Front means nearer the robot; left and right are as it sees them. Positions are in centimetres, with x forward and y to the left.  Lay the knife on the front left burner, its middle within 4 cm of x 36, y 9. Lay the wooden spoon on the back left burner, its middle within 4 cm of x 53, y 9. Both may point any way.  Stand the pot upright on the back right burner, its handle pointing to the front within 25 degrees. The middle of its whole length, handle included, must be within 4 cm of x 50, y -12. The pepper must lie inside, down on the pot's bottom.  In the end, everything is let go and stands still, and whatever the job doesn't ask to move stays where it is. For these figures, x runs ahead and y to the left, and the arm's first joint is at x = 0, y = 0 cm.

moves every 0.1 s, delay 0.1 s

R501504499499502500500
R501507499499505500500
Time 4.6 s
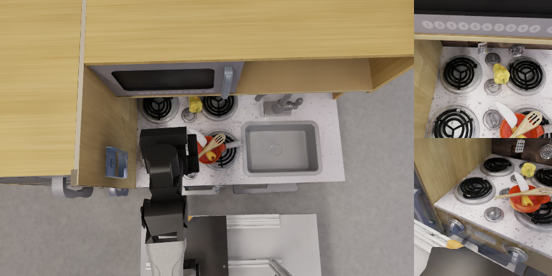C580 R481690278496569573600499507074

R503517498497511500495
R506526496495518500495
R507538493493523501492
R508546491491526501500
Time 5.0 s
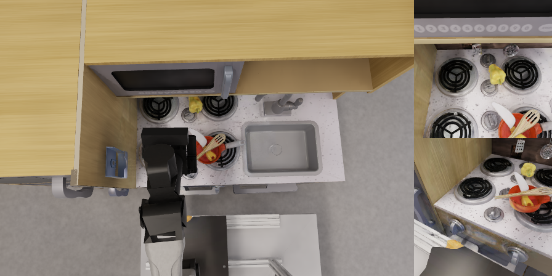C580 R482691278502568573600499498066

R510549491490528501492
R510548493491529501500
R510550493491529502493
R511552491490529502500
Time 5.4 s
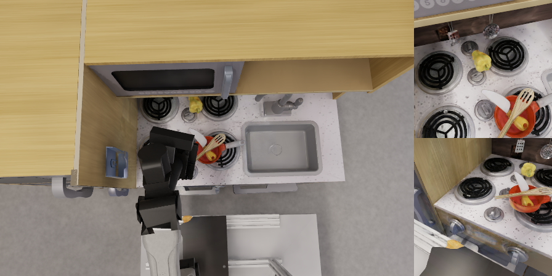C580 R483700276517573567597500475058

R510550491491529502493
R509546491491526502500
R507540490493522501500
R506536490493519501496
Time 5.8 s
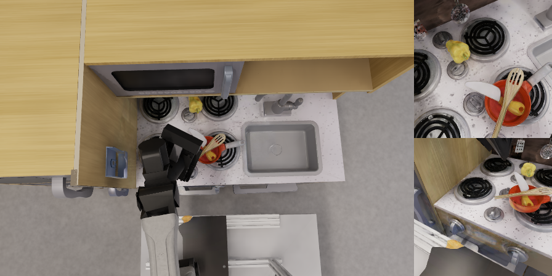C580 R486711275530577556587502451049

R505534489493516500500
R505533489493514500500
R504532487492512500500
R504530487492511500500
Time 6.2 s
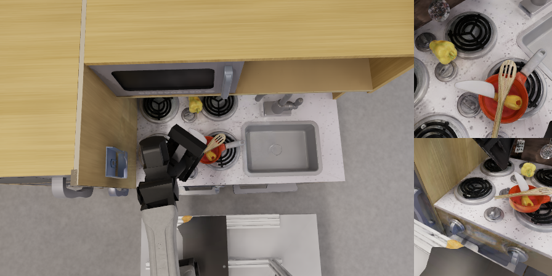C580 R486715275535578552581503441044

R504527488492508499500
R504527487492508499500
R504528486492508499500
R504528485492508499500
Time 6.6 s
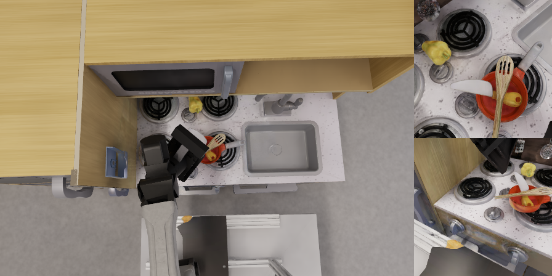C580 R486717276537579549577504436044

R504526485491506498500
R504523486492504498500
R504521486492503498500
R504520486492502498500
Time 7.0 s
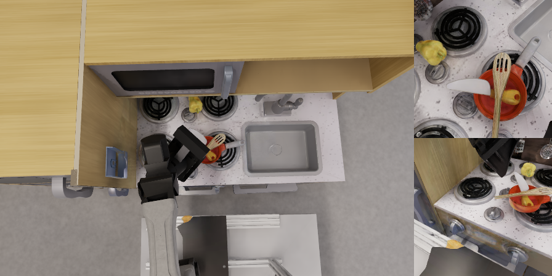C580 R487718275538579548574505433044

R504520486492502498500
R503518487493502498500
R502512490495502498500
R501505494497501499500
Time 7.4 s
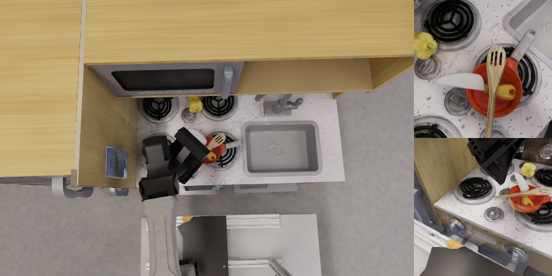C580 R487723273540581543573501432044

R500501497
R500500498
hold
hold
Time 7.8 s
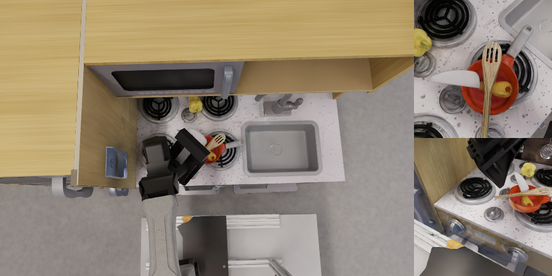C580 R488723272541581541572499431044

hold
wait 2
R501504502501501499500
R503509504502502498500
R505518506504505497500
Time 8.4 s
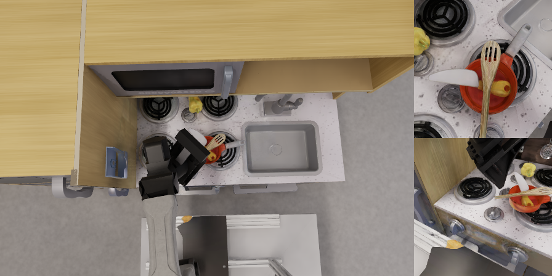C580 R488724271541582541572498431044

R507523508506506496500
R506522511507506496500
R504513514509505498500
R502508517510504499500
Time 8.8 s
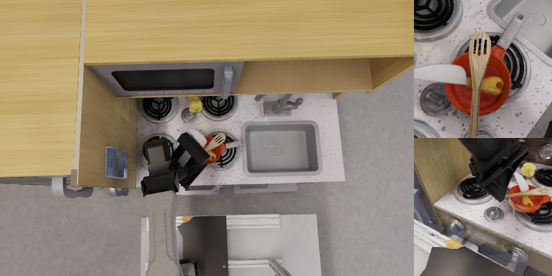C580 R490732270547580537569493428044

R501506517510503499500
R501507515508503499500
R501508512507503499500
R501507511507503499500
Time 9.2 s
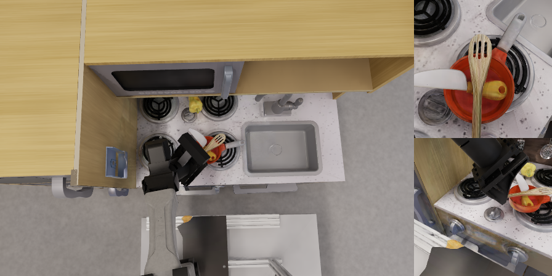C580 R491735272549578538567494426044

R500505510507502500500
R500505510506502500500
R500506510506502500500
R500504510506501500500
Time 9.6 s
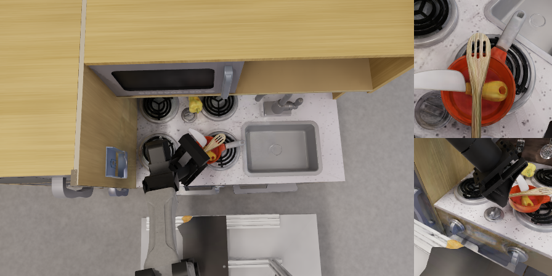C580 R491737272551577539566494425044

R499502509505501500500
R499500509505500501500
R499499509505500501500
R499498509505500501500
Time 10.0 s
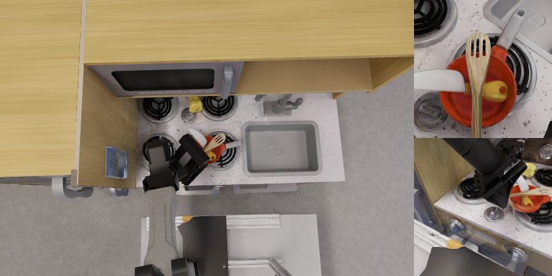C580 R491738272551577539565494424044

R499499508505500501500
R499499506504500501500
R500499504
R500499502
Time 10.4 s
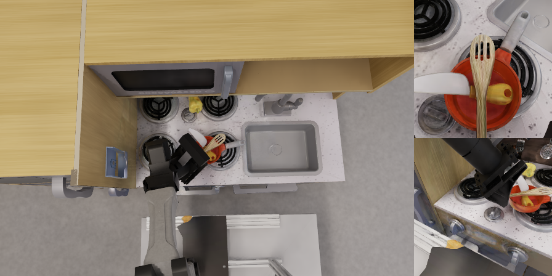C580 R491738274551576541565497424044

hold
hold
hold
hold
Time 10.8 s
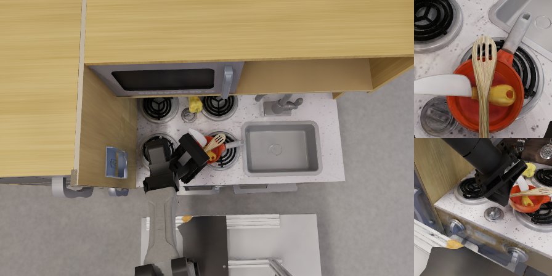C580 R491738274551575542565498424044

R500499500500500500460
R500499500500500500460
R500499500500500500469
R500499500500500500491
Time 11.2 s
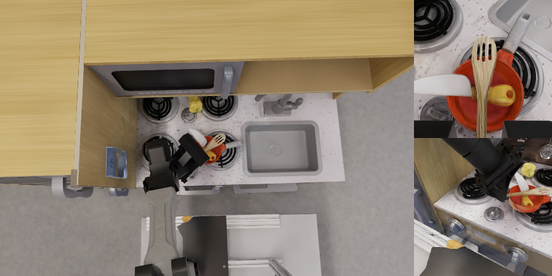C580 R491738274551575542565498424008

R500499500500500500493
R500499499500500500493
R500499500500500500493
R500492500500499500493
R500486500500497499493
R498474501501492499493
R497464502501487499493
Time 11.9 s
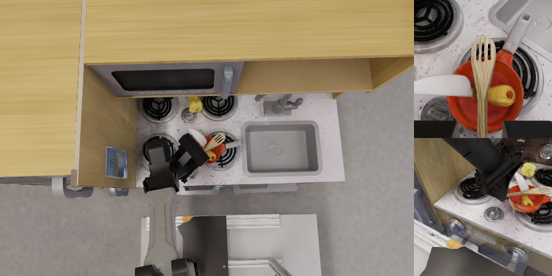C580 R491737274551575543566499425007

R492466507501481499493
R486474511500476499493
R480484514499472499493
R477488518500470500493
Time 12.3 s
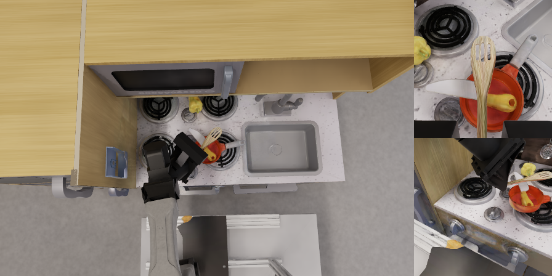C580 R490730275545573550576498435007

R474488523502469501493
R472489524504469501493
R468495527505468501493
R465501529505468501493
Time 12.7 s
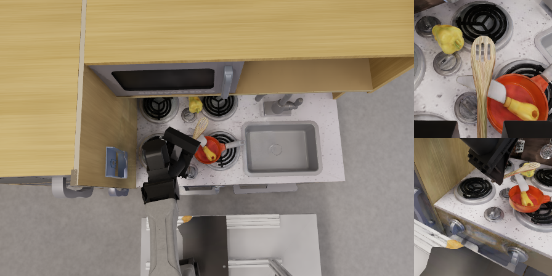C580 R485729279532574559590497456007

R461512531505468501493
R459523530503468500493
R468523521502475500493
R470519525502478500493
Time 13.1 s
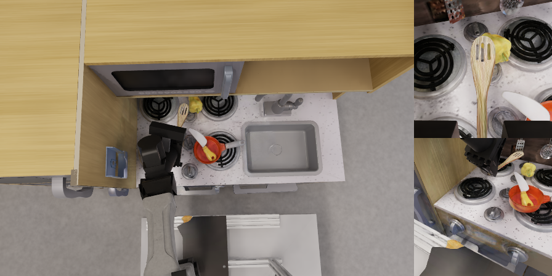C580 R477731287515571568598498481007

R470515532503479501493
R473512532503482501493
R474506538504485502493
R477497542505488502493
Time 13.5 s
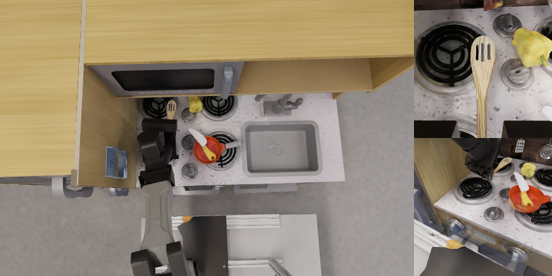C580 R471739292505573568600497496007

R478495545505490502493
R481497538504491502493
R485503527502493501493
R488508520500494501493
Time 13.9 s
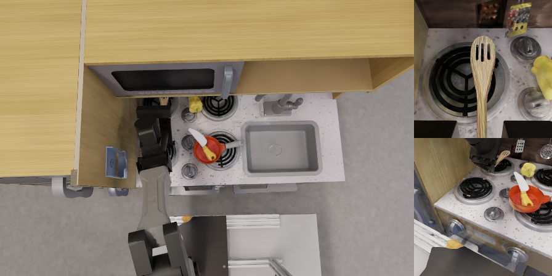C580 R467739303500571570600498502007

R490510517499494501493
R490508516499495501493
R491506516499495501493
R492504514500496501493
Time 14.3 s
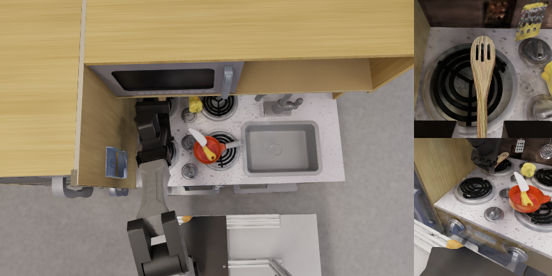C580 R466742306498572569600498504007

R493506512499496501493
R494509509498496500493
R494509509498496500493
R494507507498497500493
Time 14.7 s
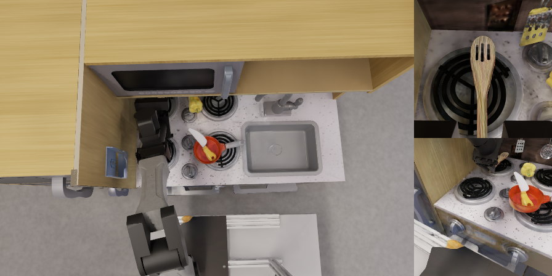C580 R465743308498572569600498505007

R495505506499497501493
R495503505499497501493
R495503505499497501493
R494503505499497501493
R495503505499497501493
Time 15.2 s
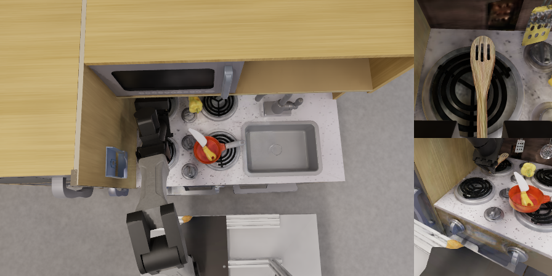C580 R465743308498573569600498505007

R496503504499497501493
R497503501
R498502500
hold
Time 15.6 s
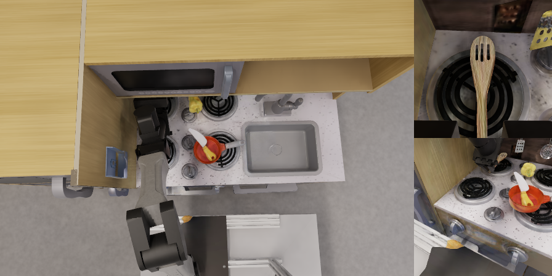C580 R464744309495573568600499508007

hold
hold
hold
R500501500500500500523
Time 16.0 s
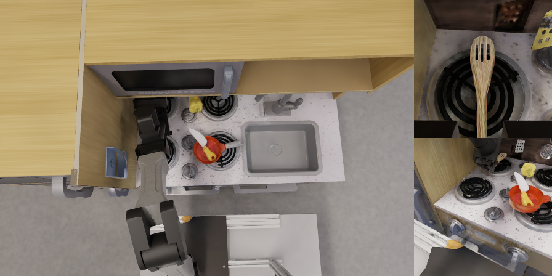C580 R464744309495573568600499508007

R500501500500500500523
R500501500500500500521
R492501499
R491501499
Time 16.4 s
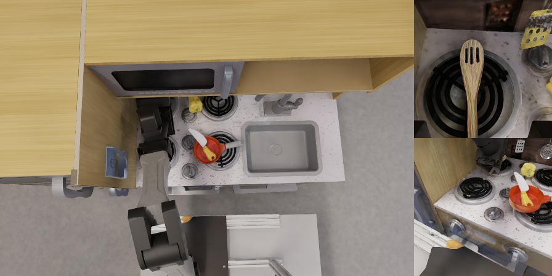C580 R467744310498574568600497507031

R491501499
R492501500
R496495495
R500489490503501501500
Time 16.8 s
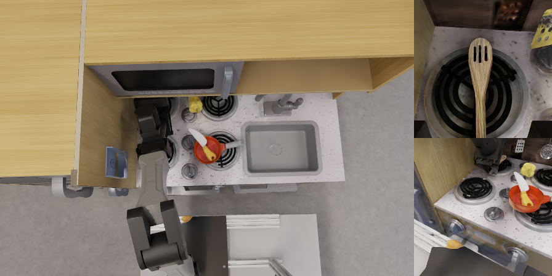C580 R464744309495574567600498510030

R509478479504500501500
R516465468505498501500
R526455472506495501500
R534453480505491500500
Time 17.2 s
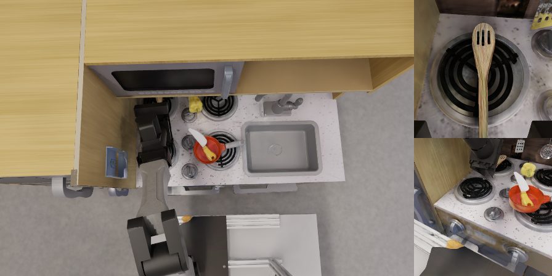C580 R465742302492574567599500512030

R544463481501490499500
R535483478496491497500
R531491472493488497500
R531491469493486497500
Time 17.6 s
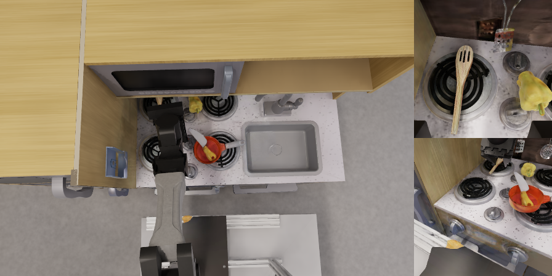C580 R476730301487570571598500517030

R535485467494483498500
R532483474497488498500
R529485473498486498506
R527487471498482498506
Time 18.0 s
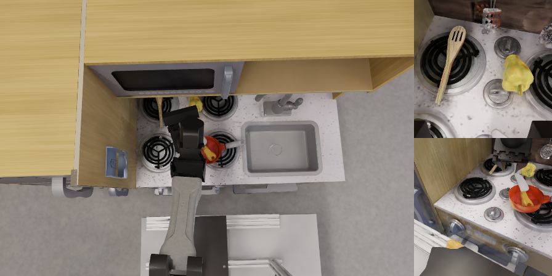C580 R486729295480574565596501528031

R532487467499480498505
R536487467500481497506
R530486471501481497506
R521486475502482498500
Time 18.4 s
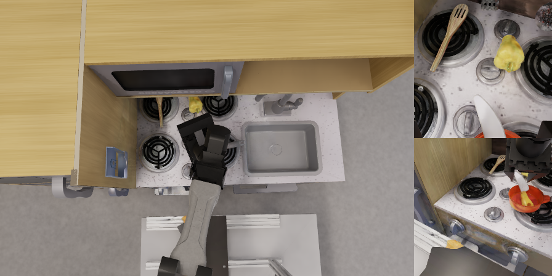C580 R497730287471576558591503542040

R516486479502484498500
R514488481502487498500
R511489484501490498500
R509490485501492499500
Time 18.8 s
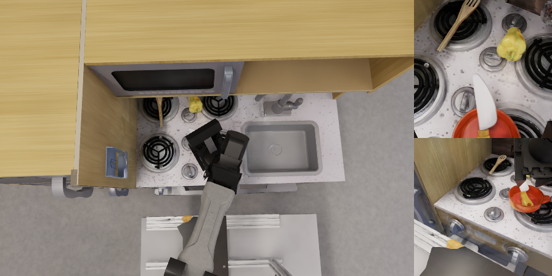C580 R502728283463575555584502554042

R509491487500494499500
R510492487500495499500
R511493488500495498500
R511495488499495499500
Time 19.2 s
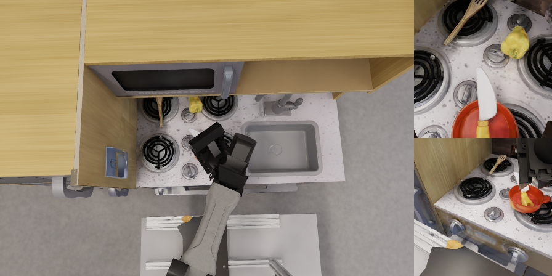C580 R504727281460575553581501559042

R509496488499496499500
R507497490
R504499491
R503499492
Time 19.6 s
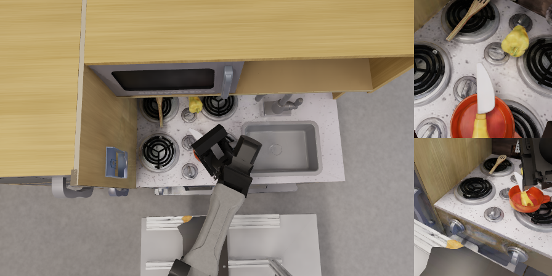C580 R506726280458574552578500562042

R504498493
R504498493
R504498494
R503498497
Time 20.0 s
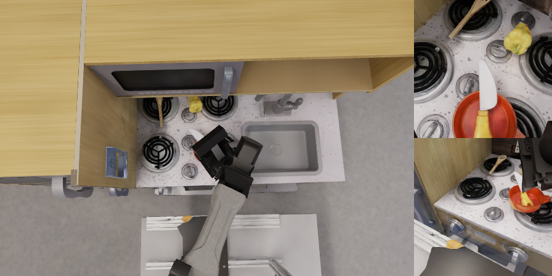C580 R506727278458575551578501563042

R502498499
R501497500
R501498501
R501498501
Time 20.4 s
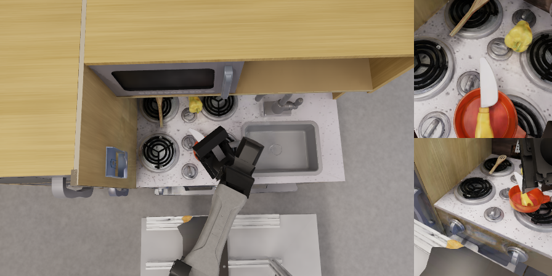C580 R507726278458575550578502563042

R501498501
R501498501
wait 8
R498503504
R495507507
R491516513501502499500
R489522516
R487528516
R490529509497503501500
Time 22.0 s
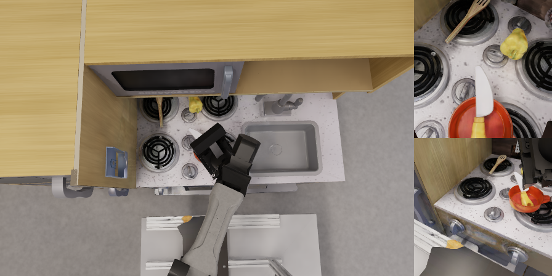C580 R505726282459574554578498562042

R493532505496503501500
R493533502495503501500
R492533501495502501500
R491532500495502502500
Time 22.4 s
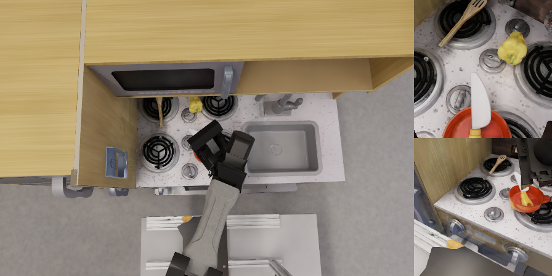C580 R504730285460574555579497561042

R492530499495502502500
R493528498495501501500
R493528497495501501500
R493529496495501501500
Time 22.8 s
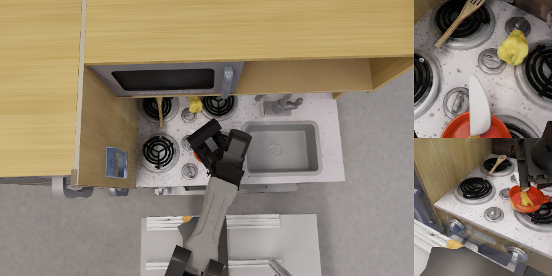C580 R503732286461574555580497560042

R493529495495501502500
R493527494495501502500
R493524494495501502500
R493522494495500501500
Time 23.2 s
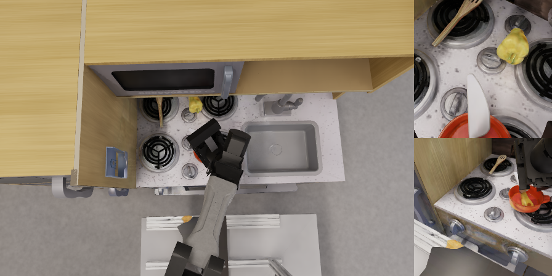C580 R503734287461573556580497560042

R493522494495500501500
R493522493495500501500
R494519493495500502500
R497511495497501501500
